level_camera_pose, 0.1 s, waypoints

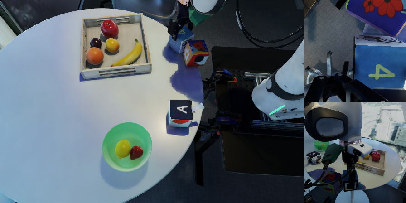R 134 609 628, 1 100 1, -78 1 -62, 88. Camera 676, 1 89 45, 100 -1 0
R533652407501600501422501438088

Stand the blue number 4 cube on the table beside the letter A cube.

R532656406500600499422500437084
